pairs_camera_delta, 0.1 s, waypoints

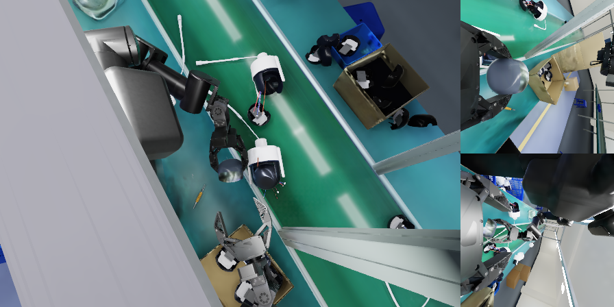R 12 129 755, -31 -89 34, 91 -38 -15, 103. L 4 66 985, 15 87 46, -99 10 14, 87. Camera 1206, 0 -24 -97

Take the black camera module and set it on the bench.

R: position x=+0 y=+1 z=+0 rotation rx=-0.7 ry=+0.4 rz=+0.2 grip=-1 | L: position x=+0 y=+10 z=+39 rotation rx=+9.2 ry=-0.9 rz=+1.6 grip=-41
